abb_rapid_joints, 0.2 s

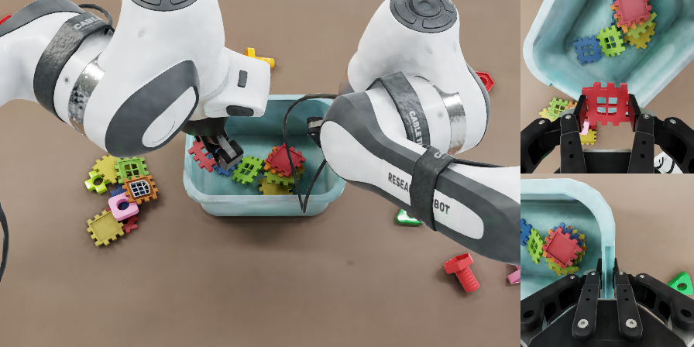R joints 15 9 12 -117 5 129 22, 507 -110 100, -1 12 -99, 6 -99 -12, 14. L joints -22 2 -16 -115 -1 118 15, 465 85 170, 1 -4 -100, -76 -65 2, 50. Camera 150 0 856, 38 2 -93, 6 -100 1
T_ROB_R: MoveAbsJ [15.3,8.6,12.5,-117.4,5.3,128.6,22.1], vmax, fine, tool0;
T_ROB_R: g_MoveTo 14.0;
T_ROB_L: MoveAbsJ [-22.3,1.7,-16.0,-114.8,-1.5,117.8,15.0], vmax, fine, tool0;
T_ROB_L: g_MoveTo 50.2;

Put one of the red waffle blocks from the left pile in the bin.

T_ROB_R: g_MoveTo 0.0;
T_ROB_L: MoveAbsJ [-24.7,12.1,-16.6,-106.2,3.9,117.4,8.8], vmax, fine, tool0;
T_ROB_L: g_MoveTo 35.6;
